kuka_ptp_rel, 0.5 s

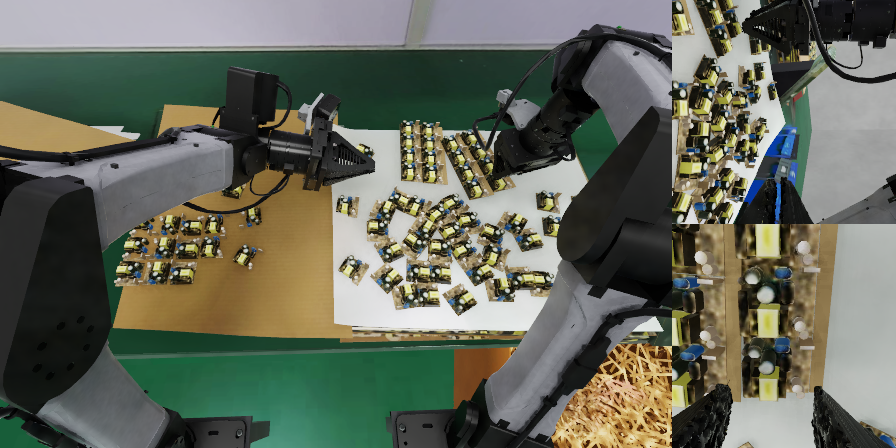R joints -21 123 110 -70 -4 -33, 420 -352 44, 12 3 -99, 22 -98 0, 43. L joints -18 107 71 -2 70 -44, 362 -76 138, -5 -98 -21, -17 -20 97, 5. Camera 45 -18 523, 49 -2 -87, -3 -100 1

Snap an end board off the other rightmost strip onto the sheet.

R: PTP_REL {A1 0.06, A2 -0.39, A3 -4.69, A4 4.18, A5 -0.15, A6 -1.04}
R: GRIP(42.5)
L: PTP_REL {A1 -0.01, A2 0.02, A3 0.00, A4 0.10, A5 0.04, A6 -0.09}
L: GRIP(5.5)
